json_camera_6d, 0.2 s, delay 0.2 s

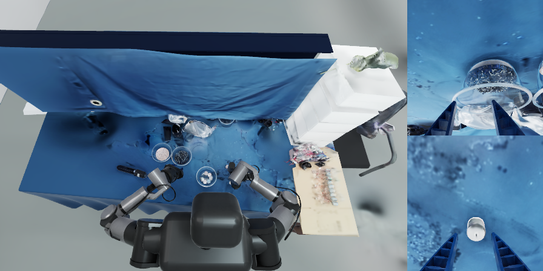R 186 306 1300, 0 39 92, 15 91 -38, 39. L -160 203 1270, 23 -7 97, -90 -40 18, 40. Camera 1363, 0 -38 -92
{"right": {"position": [0.186, 0.306, 1.300], "rotation": [0.989, -0.135, 0.057, 0.146, 0.913, -0.381], "gripper": 0.039}, "left": {"position": [-0.160, 0.203, 1.270], "rotation": [-0.379, 0.912, 0.158, -0.898, -0.403, 0.177], "gripper": 0.040}}

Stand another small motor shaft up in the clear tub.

{"right": {"position": [0.186, 0.314, 1.315], "rotation": [0.989, -0.138, 0.059, 0.150, 0.911, -0.384], "gripper": 0.037}, "left": {"position": [-0.160, 0.203, 1.270], "rotation": [-0.377, 0.913, 0.158, -0.899, -0.402, 0.176], "gripper": 0.040}}
